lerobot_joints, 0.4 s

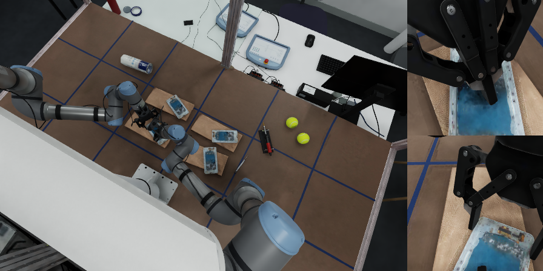R joints 19 -42 70 -38 110 -3, 339 143 44, 0 59 -81, 100 1 0, 0. L joints -34 -110 -89 -133 -132 40, 365 193 29, -20 -38 -91, -89 46 0, 81. Camera 143 -292 1247, 25 13 -96, 48 -88 0
{"right_j1.pos": 19.0, "right_j2.pos": -42.4, "right_j3.pos": 69.7, "right_j4.pos": -37.8, "right_j5.pos": 110.1, "right_j6.pos": -3.5, "right_grip.pos": 0, "left_j1.pos": -33.7, "left_j2.pos": -110.0, "left_j3.pos": -88.8, "left_j4.pos": -133.2, "left_j5.pos": -131.8, "left_j6.pos": 39.8, "left_grip.pos": 93}

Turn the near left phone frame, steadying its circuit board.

{"right_j1.pos": 19.0, "right_j2.pos": -42.4, "right_j3.pos": 69.6, "right_j4.pos": -37.7, "right_j5.pos": 110.1, "right_j6.pos": -3.5, "right_grip.pos": 0, "left_j1.pos": -33.8, "left_j2.pos": -110.3, "left_j3.pos": -88.5, "left_j4.pos": -132.9, "left_j5.pos": -132.2, "left_j6.pos": 40.6, "left_grip.pos": 100}
